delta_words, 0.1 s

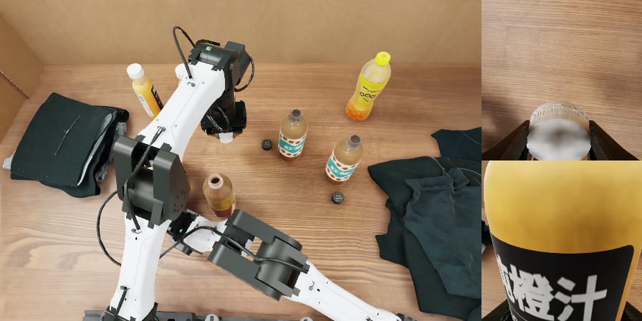R -231 685 355, -13 5 99, 99 -2 13, 52. L -75 646 396, -3 100 -1, 100 3 6, 38. Camera 752, -5 89 45, 100 6 0

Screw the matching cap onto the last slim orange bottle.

R right 0 tipaway 0 close 20 L left 31 up 45 near 12 tipaway 2 ccw 28 tipright 1 close 10
